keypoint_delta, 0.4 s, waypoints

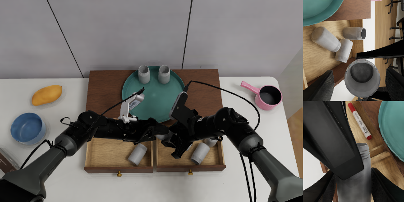R 38 800 264, -64 76 9, 39 23 89, 41. L 8 790 272, 84 53 9, 54 -84 -1, 61. Camera 969, -1 90 43, 100 2 0

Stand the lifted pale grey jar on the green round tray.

R500500501506503512494496485 L510505500483526500521469501
